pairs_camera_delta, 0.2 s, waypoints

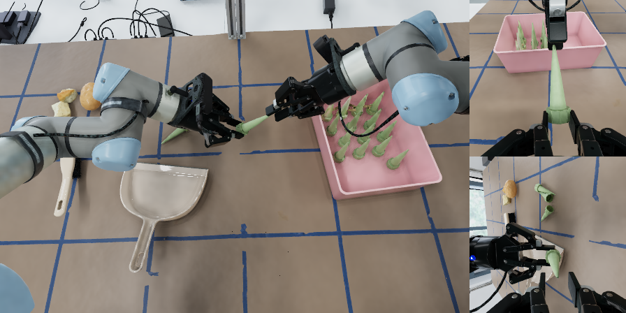R 91 -98 678, -74 34 59, 67 29 68, 32. L 8 -65 735, 79 23 57, 3 91 -42, 30. Camera 797, -5 -41 -91

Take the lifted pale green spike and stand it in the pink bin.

R: position x=-25 y=+10 z=+22 rotation rx=-0.8 ry=-0.9 rz=-0.7 | L: rotation rx=+0.1 ry=+0.1 rz=+0.0 grip=-30
